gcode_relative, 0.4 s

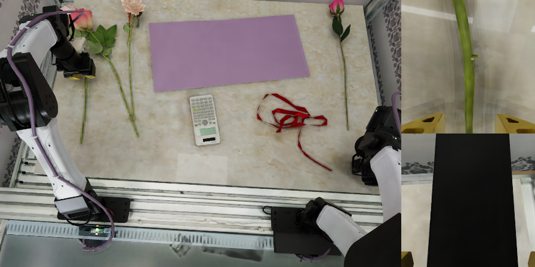R 161 -489 88, -5 -63 -77, -100 7 1, 74. L 424 413 22, 0 0 -100, 15 -99 0, 31. Camera 10 5 796, 29 1 -96, 6 -100 1

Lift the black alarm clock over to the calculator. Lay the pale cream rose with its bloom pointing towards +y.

T1 G91 G1 X0.0 Y0.0 Z0.0 A0.0 B0.0 C0.0 S74.6
T2 G91 G1 X0.4 Y0.6 Z-11.6 A0.0 B-0.2 C0.0 S31.1
